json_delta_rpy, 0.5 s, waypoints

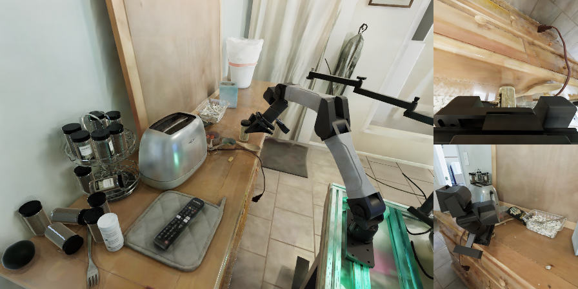R 490 -234 57, 49 32 -81, -53 85 2, 38. Camera 233 592 511, 37 -76 -54, -89 -46 4

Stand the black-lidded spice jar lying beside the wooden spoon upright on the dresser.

{"arm": {"position": {"x": 0.0, "y": 0.0, "z": -0.7}, "rotation": {"roll": 0.0, "pitch": 0.0, "yaw": 0.1}, "grip": 1.00}}
